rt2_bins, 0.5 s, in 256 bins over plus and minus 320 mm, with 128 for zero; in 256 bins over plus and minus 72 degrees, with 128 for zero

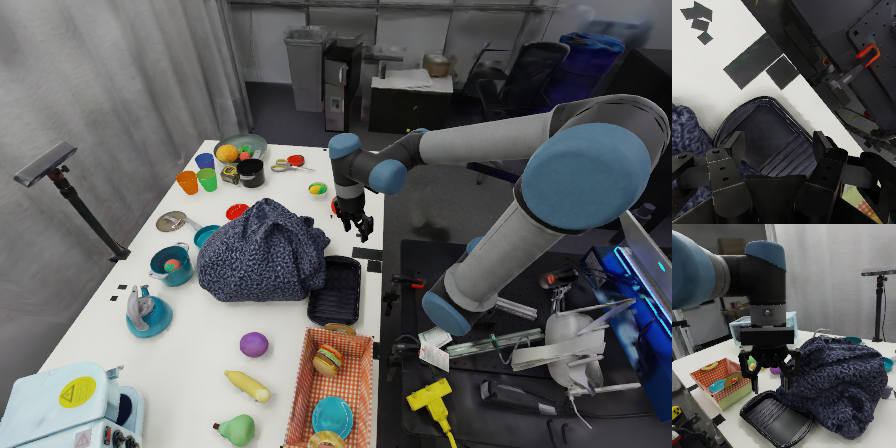R 336 -111 199, -14 6 -99, -74 65 15, 61. Camera 316 527 910, 8 -68 -73, -99 -12 0

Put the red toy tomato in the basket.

0 142 77 131 122 122 171 22
